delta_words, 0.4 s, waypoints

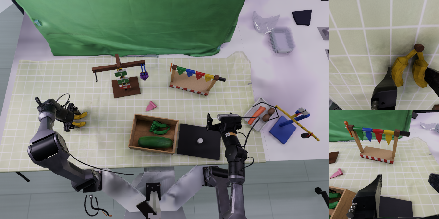R 303 851 245, -3 57 82, 100 1 3, 98. L -405 1028 259, 21 98 -1, 1 0 100, 64. Camera 1045, 5 95 30, 100 -6 0

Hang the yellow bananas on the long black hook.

R right 0 tipaway 0 open 1 L right 10 up 35 away 11 tipaway 5 cw 4 tipleft 2 close 10
